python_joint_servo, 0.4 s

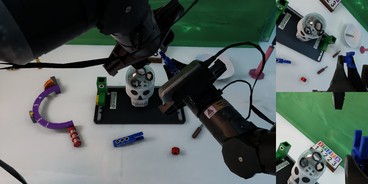R joints 40 95 -38 18 -51 -42, 379 -47 211, 90 44 -6, 40 -75 52, 14. L joints -48 97 -96 17 57 -87, 349 1 278, 58 -27 -77, 39 -73 56, 26. Camera 17 30 537, 67 -1 -75, 1 -100 3
right.servo_j([0.701, 1.649, -0.664, 0.311, -0.895, -0.736])
right.gripper.move(0.014)
left.servo_j([-0.839, 1.688, -1.680, 0.296, 0.994, -1.521])
left.gripper.move(0.026)

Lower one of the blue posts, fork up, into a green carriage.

right.servo_j([0.735, 1.668, -0.687, 0.315, -0.929, -0.778])
right.gripper.move(0.000)
